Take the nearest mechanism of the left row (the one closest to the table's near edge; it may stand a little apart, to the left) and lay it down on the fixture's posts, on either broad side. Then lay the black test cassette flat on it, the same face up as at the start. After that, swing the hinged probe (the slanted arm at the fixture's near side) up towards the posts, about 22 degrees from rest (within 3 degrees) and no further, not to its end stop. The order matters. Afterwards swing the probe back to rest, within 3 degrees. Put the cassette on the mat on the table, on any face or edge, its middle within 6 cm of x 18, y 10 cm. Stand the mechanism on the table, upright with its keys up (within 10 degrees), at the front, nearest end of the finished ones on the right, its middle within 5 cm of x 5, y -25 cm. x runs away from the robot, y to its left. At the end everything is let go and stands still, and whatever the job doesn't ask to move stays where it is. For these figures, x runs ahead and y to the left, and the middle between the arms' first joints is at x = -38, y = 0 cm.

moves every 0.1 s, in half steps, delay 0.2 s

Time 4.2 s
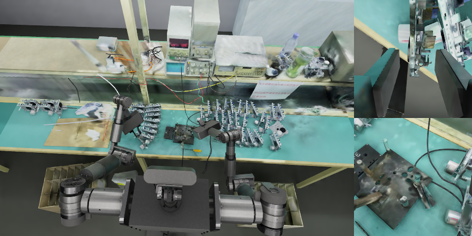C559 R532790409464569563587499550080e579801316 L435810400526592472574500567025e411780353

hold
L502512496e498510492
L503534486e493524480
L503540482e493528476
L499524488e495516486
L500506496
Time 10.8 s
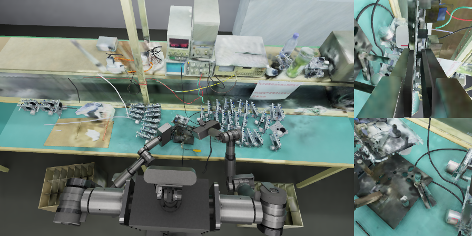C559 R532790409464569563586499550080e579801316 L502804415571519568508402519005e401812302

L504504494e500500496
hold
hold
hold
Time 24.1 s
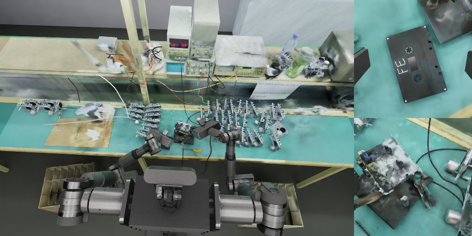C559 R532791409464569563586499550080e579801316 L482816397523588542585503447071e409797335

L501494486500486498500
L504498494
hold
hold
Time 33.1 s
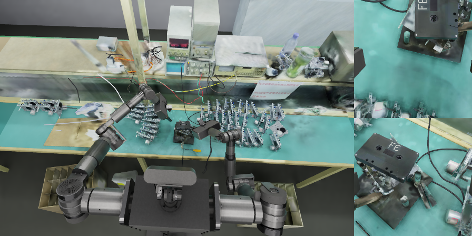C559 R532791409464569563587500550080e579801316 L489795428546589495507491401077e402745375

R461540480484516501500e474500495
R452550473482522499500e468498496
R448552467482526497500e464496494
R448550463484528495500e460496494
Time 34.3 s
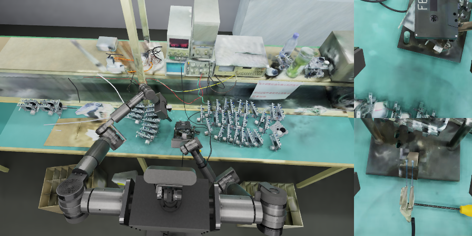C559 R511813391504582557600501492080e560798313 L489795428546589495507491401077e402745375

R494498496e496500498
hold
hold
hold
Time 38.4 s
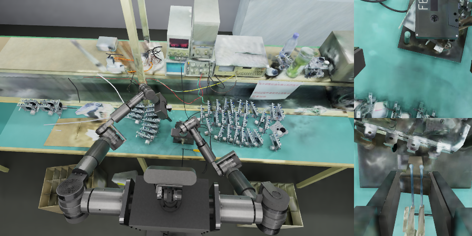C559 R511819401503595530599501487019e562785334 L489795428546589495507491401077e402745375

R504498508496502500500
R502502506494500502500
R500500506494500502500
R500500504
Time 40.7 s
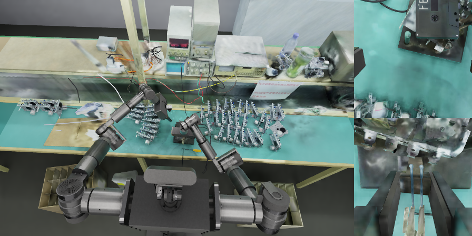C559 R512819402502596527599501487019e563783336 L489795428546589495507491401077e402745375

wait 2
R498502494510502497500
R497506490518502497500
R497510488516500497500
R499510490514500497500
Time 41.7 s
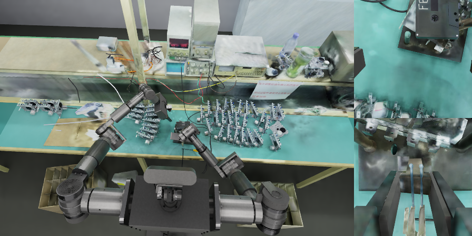C559 R511819399505590543599501486019e567789331 L489795428546589495507491401077e402745375

R497504490510500497500
R498504492508498500500
R500506494508498500500e518504503
R500506496508500498500e516502505
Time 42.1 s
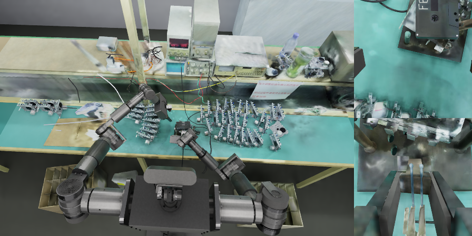C559 R511820398507586551599500486019e569791329 L489795428546589495507491401077e402745375

R500504498508500498500
R500502494
R500500494504500500500
R498502494506500498500
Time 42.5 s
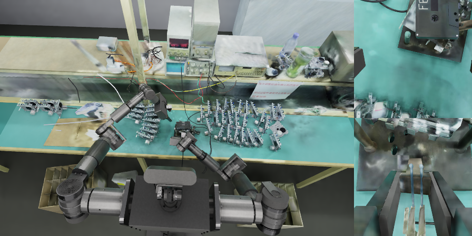C559 R511820397507583555599500486019e572792329 L489795428546589495507491401077e402745375

R498506496506500498500
R498506496506498500500e514500505
R500504496508498500500e516500505
R502502498508500498500
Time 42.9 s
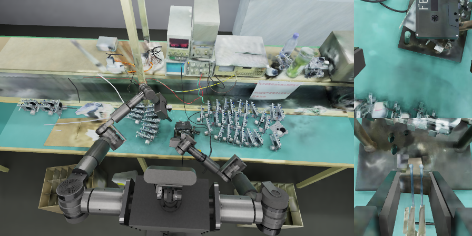C559 R511821396508580559599500486019e572793328 L489795428546589495507491401077e402745375

R500502494506500498500
R498502494506500500500
R498502496
R498504500
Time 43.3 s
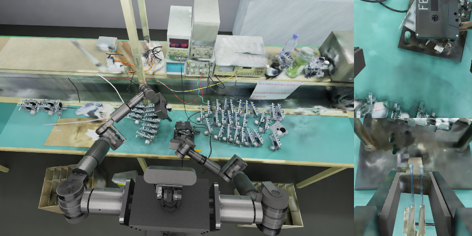C559 R511821396509577563599500486019e574794328 L489795428546589495507491401077e402745375

hold
hold
R500500500
hold
R500498500
R500496498
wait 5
R500500500500500500516
R500500500500500500516
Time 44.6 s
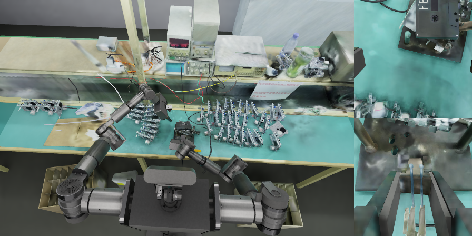C559 R511821396509576564599501486019e575794328 L489795428546589495507491401077e402745375

R500500500500500500505
hold
hold
hold
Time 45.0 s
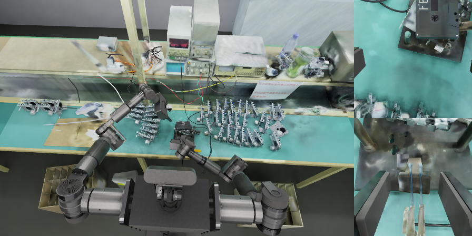C559 R511821396509577564599501486035e575794328 L489795428546589495507491401077e402745375

R499480484500500502515
R496460468500500502515
R499468480505502516509
R504478494508506528505
R516488495504508530505
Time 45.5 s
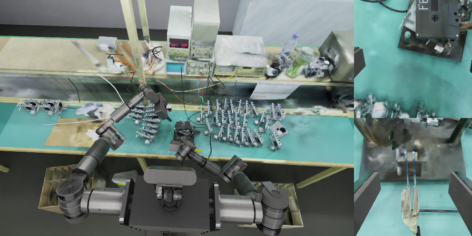C559 R511817392507576564599504485051e575794327 L489795428546589495507491401077e402745375

R514488497504506530500
R516490499506508528505
R516490497506508530500
R516490497506506530505
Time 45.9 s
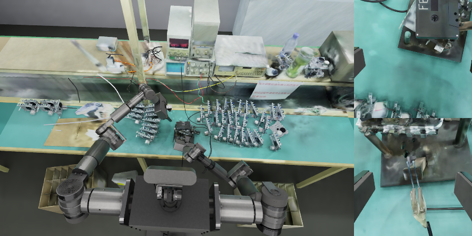C559 R512813391493573567595526481059e582799322 L489795428546589495507491401077e402745375

R518490497506508528505
R516490497504508530506
R514490497504508530500
R516494497503508526500
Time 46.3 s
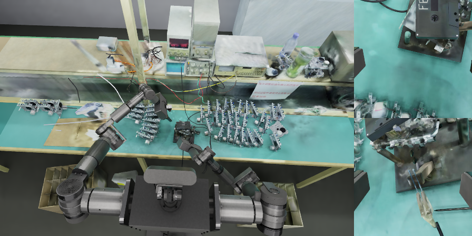C559 R514809391480567571585549478068e590804314 L489795428546589495507491401077e402745375

R514494497503506522500
R510498497503502510500
R506504498
hold
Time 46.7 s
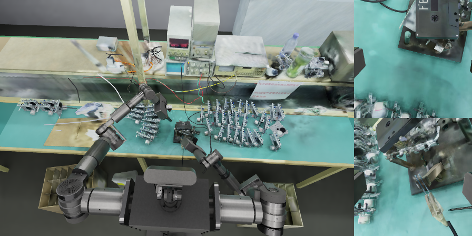C559 R516807391471560574573564477070e597807306 L489795428546589495507491401077e402745375

hold
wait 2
L539524488501500490500e513532489
L610562460502500472500e532592462
L619568445498498468500e535604452
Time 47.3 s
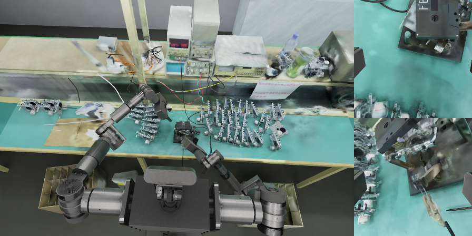C559 R517807391471560575573564477070e598807305 L491796428548588496507491401077e402747374

L560538461497500484500e518556471
L511512485
hold
hold
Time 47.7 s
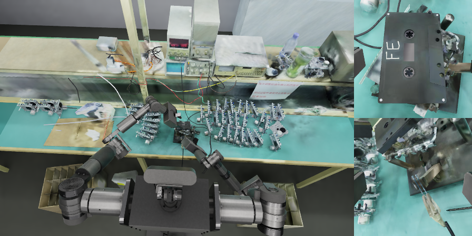C559 R517807391471560575573564477070e598807305 L508805420560580496506491401077e407761368

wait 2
L498518500e504508496
L494552500500498504500e507528484
L494558498e509532481
L500530494e503518490
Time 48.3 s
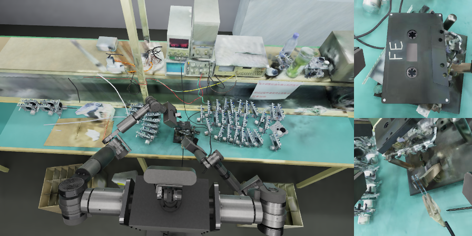C559 R517807391471560575573564477070e598807305 L507808421560580497506492401077e407762367

L502506498
hold
hold
hold
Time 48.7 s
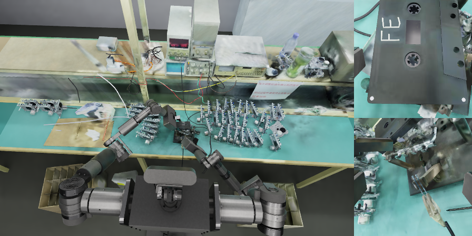C559 R517807391471560575573564477070e598807305 L507814420559581497507491401077e408766365

L500500500502498500477
L500500500502498500477
L500502498500500500492
L500500500500500500492
L500500500500500500492
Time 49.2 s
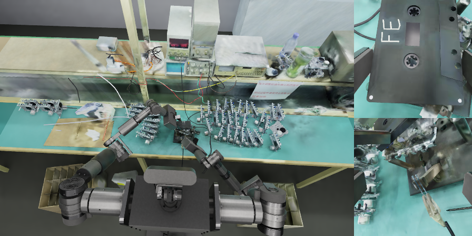C559 R517807391471560575573564477070e598807305 L507813421559580498507492401063e408766365

L498468498500498500490
L498434498500494500490
L490442497504480500490
L482466493504468500490
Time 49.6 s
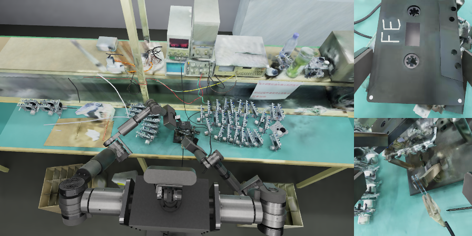C559 R517807391471560575573564477070e598807305 L507810420559581498508491401063e407766365

L477484485504468500490e457532484
L475488485504466502490e465530484
L475486485504466502490
L479486483504468500490
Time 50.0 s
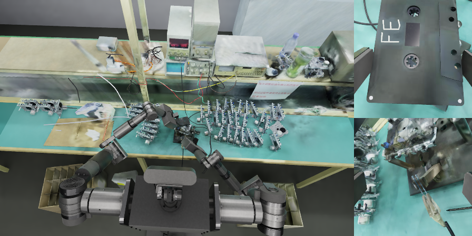C559 R517807391471560575573564477070e598807305 L503800419558580515533494406063e401770363

L479486483504468500490
L479486483502466500490
L481486483502466500490e526534470
L483484485504466500490e534534470
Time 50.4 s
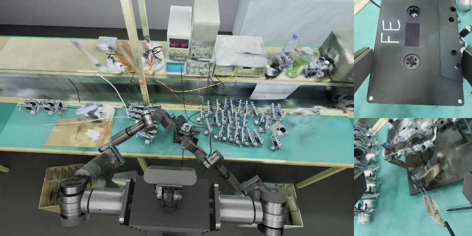C559 R517807391471560575573564477070e598807305 L497797417551580532557496418063e399776359

L489484481502466498490
L485484481502468500490
L483482483504468500490
L483482483504466500490e545516477
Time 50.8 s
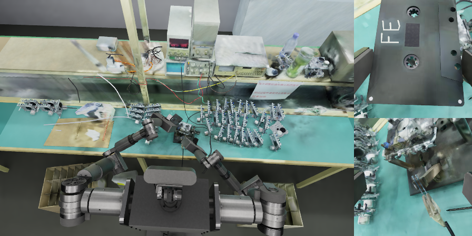C559 R517807391471560575573564477070e598807305 L492794415539579546578498437063e405782354

L487484483502470500490e547514477
L493486482502474498490
L498492492502486500490
L504498496
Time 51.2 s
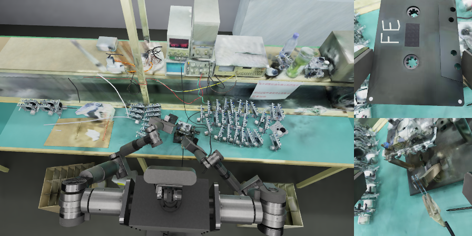C559 R517807391471560575573564477070e598807305 L488790412526578557591499459063e412784350

hold
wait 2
L496520502500494498490e499512488
L486570507498480496490e495542454
L472630500498468496490e495572414
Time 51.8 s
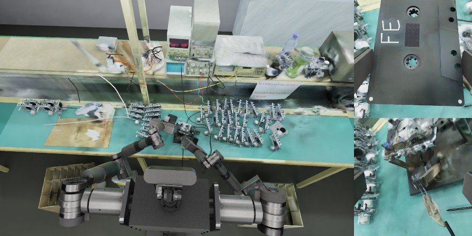C559 R517807391471560575573564477070e598807305 L487790411524577558593499463063e414786348

L463670480498466500490e491586384
L460678458498470504490e491580372
L465652446498478506490e491562384
L479600453498488504490e496536422
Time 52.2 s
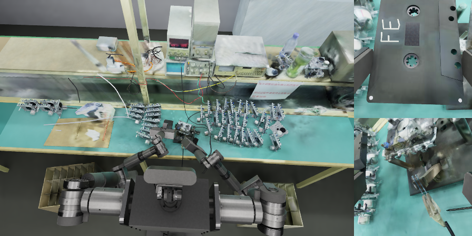C559 R517807391471560575573564477070e598807305 L482815412512576564599497485063e413798332

L493544476e498514466
L498512492
hold
hold
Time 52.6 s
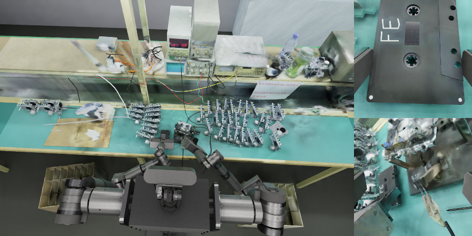C559 R517807391471560575573564477070e598807305 L478833404505577564600500493063e412806317

hold
L500504500
L500508500
L500510500
L500512500e509504483
L498506500500500500515e511504485
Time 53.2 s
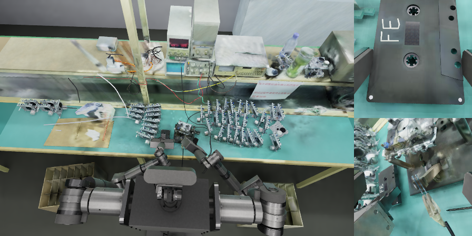C559 R517807391471560575573564477070e598807305 L478833405505576564600499493063e412806317

L500504498498498500515
L500500500500500500505
hold
hold
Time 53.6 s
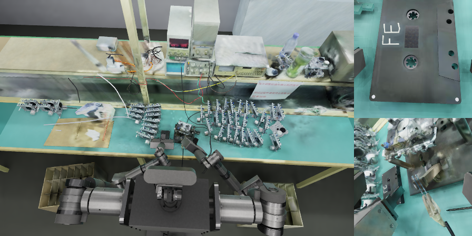C559 R517807391471560575573564477070e598807305 L478835405505576564600499493077e413807315

hold
L500468500
L502436500
L496412494
L485398489
L477410483
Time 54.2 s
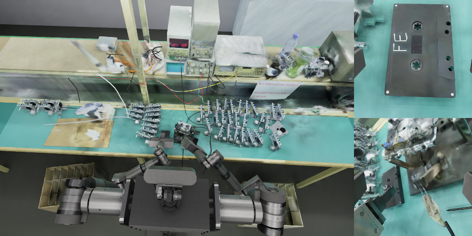C559 R517807391471560575573564477070e598807305 L476827404504577564600500494077e415806317

L469424478
L481460487
L498488498
hold
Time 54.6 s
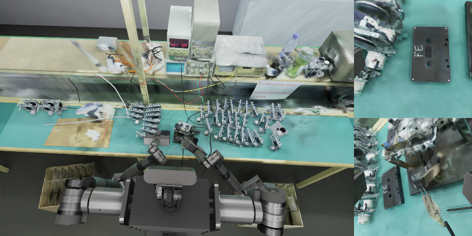C559 R517807391471560575573564477070e598807305 L471810400504577564600500494077e417804320

hold
R500500504500502504500e500500498
R501500512503506510500e504502492
R501502520505510516500e509504483
R504504528505512522500e517506477
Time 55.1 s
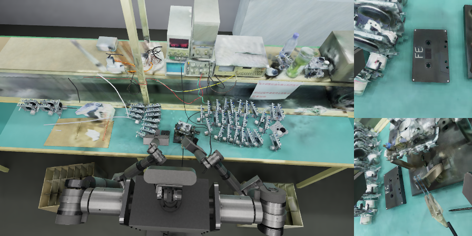C559 R516807391470559575571566477070e598807304 L471809400505577564600499494077e417804320

R508506532508514528500e522508469
R512508533508516534500e528508462
R514512529508514536500e532508458
R515512525510512535500e533506454
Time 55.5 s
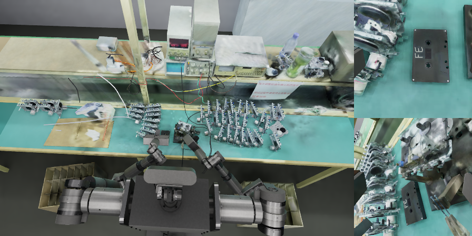C559 R516806398467547582554581475070e602809299 L471809400505577564600499494077e417804320

R517514517510510537500e533506452
R517514509508506538500e533504452
R516516501506502534500e532502456
R516514495506500530500e528500460
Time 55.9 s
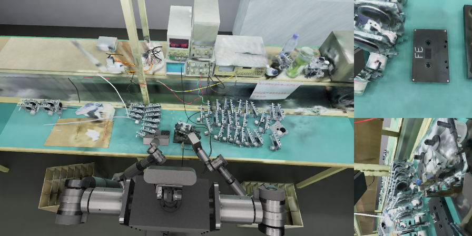C559 R519806403462529588525595479070e608810290 L471809400505577564600499494077e417804320

R514514491503500526500e524500465
R511514489501498522500e520498471
R507510490503498516500e515498477
R506508494500500508500e509500485
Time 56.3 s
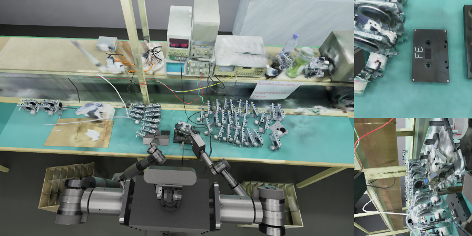C559 R521808402456516588502599483070e613810283 L471809400505577564600499494077e417804320

R502504496e504500494
hold
hold
hold
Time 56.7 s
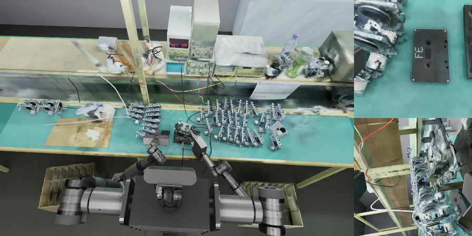C559 R521809401455513588496599483070e615810280 L471809400505577564600499494077e417804320

hold
R496510506500498500500
R493520514
R493524516500498500500
R495514510
R493510512
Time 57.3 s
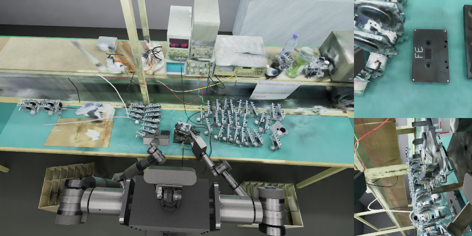C559 R521812402454514588497598483070e615810281 L471809400505577564600499494077e417804320

R489510519500498500500
R491506515
R493502514
R489502519
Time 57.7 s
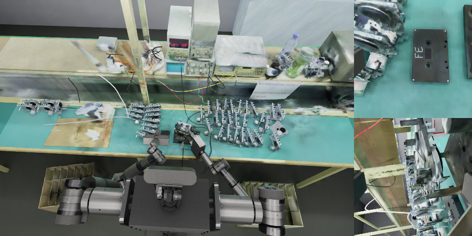C559 R519815405453514587497599483070e614810284 L471809400505577564600499494077e417804320

R487502521
R487502521
R489502521
R489502521
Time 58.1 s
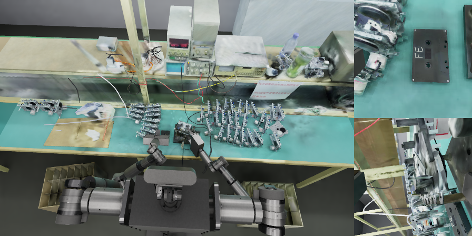C559 R517815409453514587497599483070e612810287 L471809400505577564600499494077e417804320

R493500512
R496498504
hold
hold
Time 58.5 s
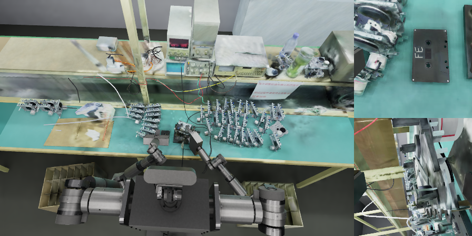C559 R516816412453513587497599483070e610810290 L471809400505577564600499494077e417804320

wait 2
R500500500500500500460
R500500500500500500460
R500500500500500500460
R500500500500500500473
